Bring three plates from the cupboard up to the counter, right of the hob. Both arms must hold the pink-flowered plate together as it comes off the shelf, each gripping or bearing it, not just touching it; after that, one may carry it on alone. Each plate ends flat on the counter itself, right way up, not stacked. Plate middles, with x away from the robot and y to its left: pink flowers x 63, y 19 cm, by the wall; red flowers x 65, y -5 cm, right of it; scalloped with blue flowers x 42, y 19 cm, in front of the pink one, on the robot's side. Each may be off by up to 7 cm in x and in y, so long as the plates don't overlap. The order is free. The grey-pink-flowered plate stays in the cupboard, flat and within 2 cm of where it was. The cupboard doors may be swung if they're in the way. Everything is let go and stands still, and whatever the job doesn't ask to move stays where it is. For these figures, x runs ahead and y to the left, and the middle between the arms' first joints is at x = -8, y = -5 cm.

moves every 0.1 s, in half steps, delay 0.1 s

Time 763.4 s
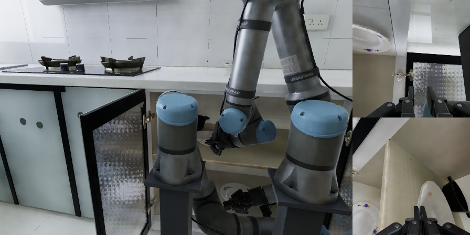C518 R534606475448544573524426562004 L552673452407535509492506400022

L487472499524482521500
L493462490524482516500
L500456486524484510500
L501456487521486507500
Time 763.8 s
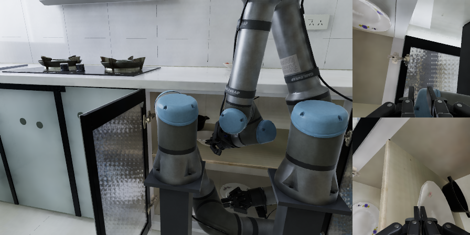C518 R534606475448544573524426562004 L550667451403525504501519402022

L500474492513492504500
L499490496
hold
hold
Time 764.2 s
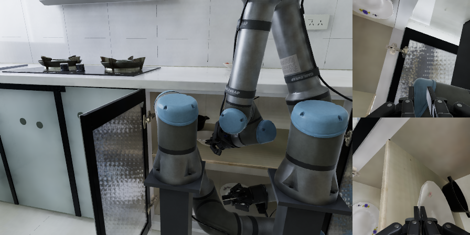C518 R534606475448544573524426562004 L551664450403524502504525403022

hold
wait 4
R483490483501496493497 L494508514504490499511
R465480468504490487497 L490516530510482499511
R450462462503486483497 L485536552523478491511
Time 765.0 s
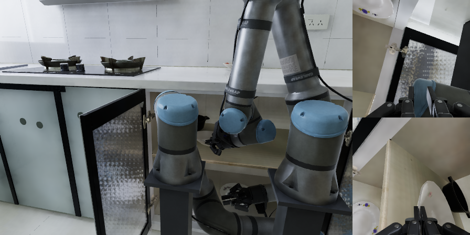C518 R530603471447546571517424562004 L549666453403524496511529405033

R456456468500488483497 L486548565531482489500
R470454470494488480497 L489560571541492482500
R489460466491488475497 L496562569545500480500
R517468458486486469497 L501564564549508476500
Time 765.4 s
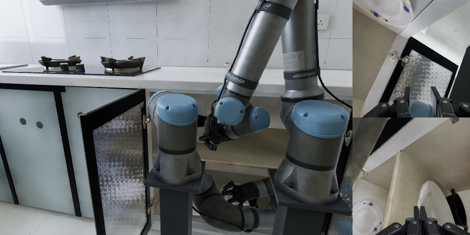C518 R526597466449554566504424565004 L547676464406534498519547414033

R530476448483484463497 L504564564551508474500
R549480436477484460497 L509564559552506473500
R556480429476484459497 L510564561552504473500
R565470424470488462497 L511562559552500473500
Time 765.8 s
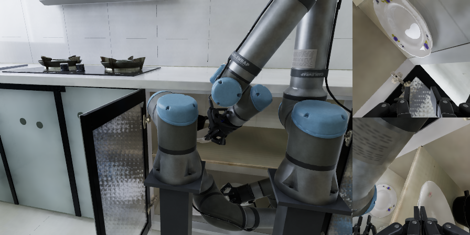C518 R535592454461577551477438575004 L548689476414548517527571435033

R564464419466490466497 L513558558552498473500
R552444411458498475497 L513554555551496472500
R542430401452504480497 L513552552548496472500
R515404397448514493497 L511546548544494473500
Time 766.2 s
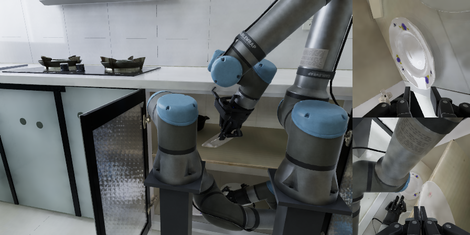C518 R544584439473591531467461586004 L550699485422554530540581458033

R498392397446520500497 L511542542540492474500
R477370415451526510497 L510534538535492476500
R469362432456530513497 L510530533531494477500
R460350458466532520497 L506516520518496487500
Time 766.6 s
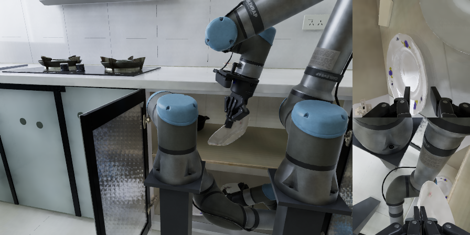C518 R540558422471596503485493599004 L552706492429558540555581481033

R459348468469534523497 L501506510507498496500
R459346484475532525497
R458346489476532527497 L503498503
R456344499479530530497
